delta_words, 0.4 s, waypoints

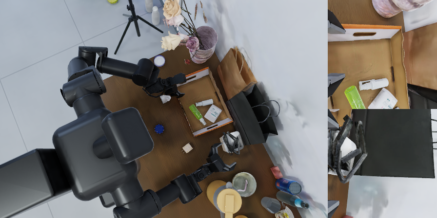R 305 1325 -3, 80 26 54, 56 0 -83, 107. L 66 1387 339, 61 78 14, 23 0 -97, 70. Camera 1488, -2 99 16, 100 2 0

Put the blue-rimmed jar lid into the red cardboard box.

L left 81 down 10 away 108 tipaway 1 cw 20 tipleft 5 open 21
